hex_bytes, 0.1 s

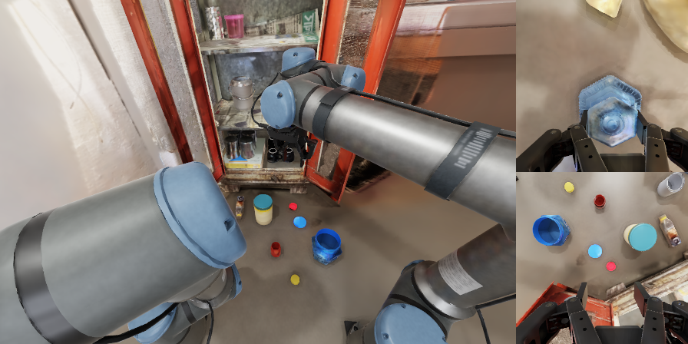R 96 401 522, 3 100 2, -84 1 55, 59. L -295 708 438, 0 100 0, -80 0 60, 55. Camera 744, -4 65 76, 100 6 0

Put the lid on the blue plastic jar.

79E79170680982670C4FC7FE7DA7717F97FE84FD39
